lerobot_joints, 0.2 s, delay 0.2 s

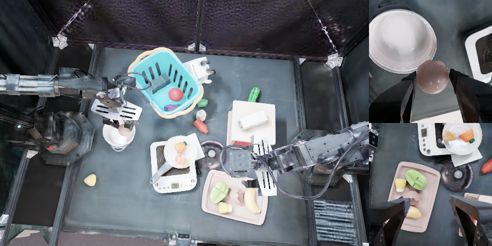R joints 22 -19 25 -8 61 19, -106 -146 213, -3 40 -92, 99 10 1, 54. L joints 12 -21 39 -8 68 -66, 19 225 136, -10 -9 -99, -17 -98 10, 41. Camera -234 21 923, 34 1 -94, 7 -100 2
{"right_j1.pos": 21.5, "right_j2.pos": -19.1, "right_j3.pos": 24.6, "right_j4.pos": -8.0, "right_j5.pos": 61.2, "right_j6.pos": 19.1, "right_grip.pos": 83, "left_j1.pos": 12.3, "left_j2.pos": -20.8, "left_j3.pos": 38.7, "left_j4.pos": -7.6, "left_j5.pos": 68.2, "left_j6.pos": -65.8, "left_grip.pos": 62}

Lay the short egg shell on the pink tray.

{"right_j1.pos": 15.7, "right_j2.pos": -25.7, "right_j3.pos": 28.4, "right_j4.pos": -10.6, "right_j5.pos": 52.0, "right_j6.pos": 16.5, "right_grip.pos": 84, "left_j1.pos": 10.5, "left_j2.pos": -18.0, "left_j3.pos": 35.1, "left_j4.pos": -12.1, "left_j5.pos": 57.0, "left_j6.pos": -65.5, "left_grip.pos": 0}
